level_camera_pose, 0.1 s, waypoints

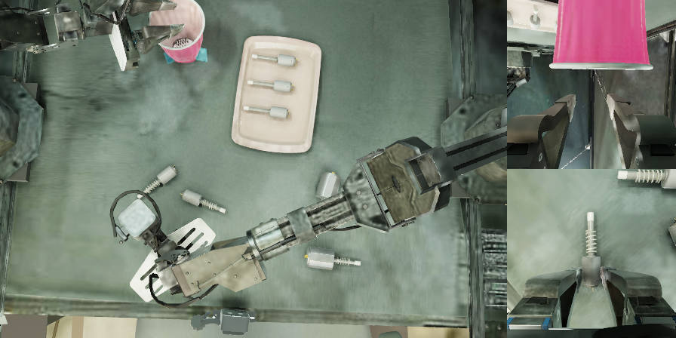R -150 913 22, -30 94 17, 71 9 70, 21. L -129 775 402, 91 31 29, -30 0 95, 34. Camera 930, 0 98 19, 100 0 0
R462728256470594517571509570021 L468694350591531529470500595034

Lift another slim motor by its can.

R466717260470594517570510571009 L468694351591531528470500595034
